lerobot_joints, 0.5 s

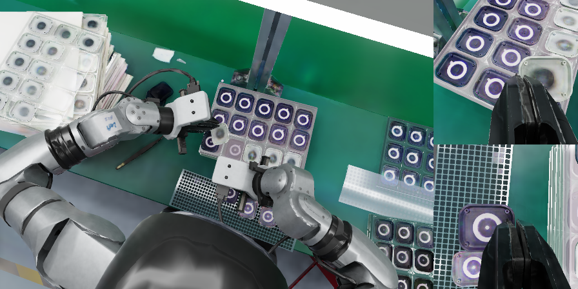R joints -47 -29 57 -27 1 65 54, 180 19 52, -9 47 -88, 98 18 -1, 2. L joints -15 69 -21 -27 -47 32 -21, 262 101 98, 44 -67 -60, -83 -56 1, 1. Camera 102 20 720, 20 9 -98, 43 -90 0
{"right_j1.pos": -47.4, "right_j2.pos": -28.8, "right_j3.pos": 57.2, "right_j4.pos": -27.4, "right_j5.pos": 1.2, "right_j6.pos": 65.5, "right_j7.pos": 53.8, "right_grip.pos": 3, "left_j1.pos": -15.0, "left_j2.pos": 68.9, "left_j3.pos": -20.5, "left_j4.pos": -26.7, "left_j5.pos": -46.7, "left_j6.pos": 32.4, "left_j7.pos": -21.5, "left_grip.pos": 2}

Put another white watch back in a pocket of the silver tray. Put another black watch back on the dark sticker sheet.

{"right_j1.pos": -45.8, "right_j2.pos": -29.6, "right_j3.pos": 57.8, "right_j4.pos": -28.6, "right_j5.pos": 0.8, "right_j6.pos": 64.7, "right_j7.pos": 53.1, "right_grip.pos": 0, "left_j1.pos": -31.2, "left_j2.pos": 66.3, "left_j3.pos": -32.0, "left_j4.pos": -23.2, "left_j5.pos": -39.6, "left_j6.pos": 40.9, "left_j7.pos": -32.0, "left_grip.pos": 0}
